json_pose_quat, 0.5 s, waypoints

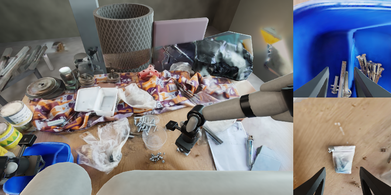R 378 -118 40, 0 1 -100, 74 -67 0, 49. L 284 508 70, 39 2 -92, 4 -100 -1, 36. Base. Camera 65 60 691, 70 0 -71, 0 -100 0
{"right": {"position": [0.378, -0.118, 0.040], "rotation": [0.003, -0.914, -0.407, -0.002], "gripper": 0.049}, "left": {"position": [0.284, 0.508, 0.070], "rotation": [0.007, -0.980, -0.019, -0.198], "gripper": 0.036}, "base": [0.000, 0.000, 0.000]}

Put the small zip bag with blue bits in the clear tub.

{"right": {"position": [0.376, -0.124, 0.040], "rotation": [-0.004, -0.911, -0.412, 0.001]}, "left": {"position": [0.279, 0.508, 0.113], "rotation": [0.007, -0.982, -0.016, -0.190], "gripper": 0.037}}
